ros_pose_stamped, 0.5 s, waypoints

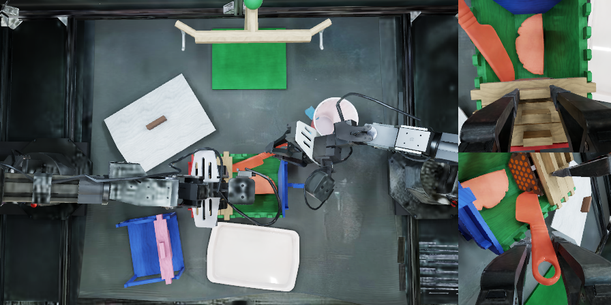R 56 -77 127, -12 77 -63, 37 62 69, 21. L -17 27 109, 0 -43 -90, -100 0 0, 33. Camera 5 0 900, 7 2 -100, -1 -100 -2
right_pose: {position: {x: 0.0562, y: -0.0774, z: 0.1268}, orientation: {x: -0.148, y: -0.889, z: -0.412, w: 0.134}}
right_gripper: {position: 0.0208}
left_pose: {position: {x: -0.0171, y: 0.0269, z: 0.1094}, orientation: {x: 0.690, y: -0.689, z: 0.156, w: 0.156}}
left_gripper: {position: 0.0333}

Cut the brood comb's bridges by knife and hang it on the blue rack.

right_pose: {position: {x: 0.0577, y: -0.0726, z: 0.1346}, orientation: {x: -0.146, y: -0.886, z: -0.420, w: 0.132}}
right_gripper: {position: 0.0000}
left_pose: {position: {x: -0.0171, y: 0.0268, z: 0.1095}, orientation: {x: 0.690, y: -0.689, z: 0.156, w: 0.156}}
left_gripper: {position: 0.0000}
